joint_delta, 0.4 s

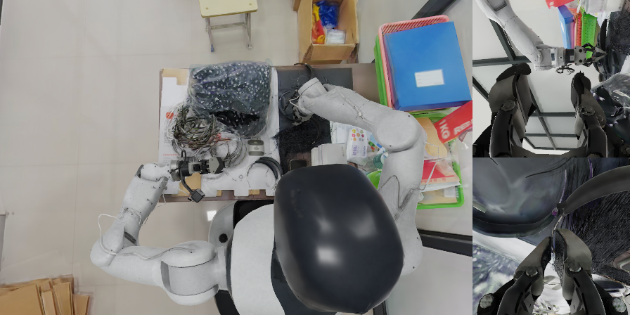R joints 14 -70 -49 -70 132 48 -11, 472 -173 44, -1 5 -100, -88 -47 -1, 3. L joints 70 -32 -44 -87 121 41 69, 292 159 195, -1 -100 8, 13 -8 -99, 41. Camera 141 121 1227, 16 -2 -99, -11 -99 0

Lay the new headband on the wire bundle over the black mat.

R505463451511525469509497 L500500500500500500500501
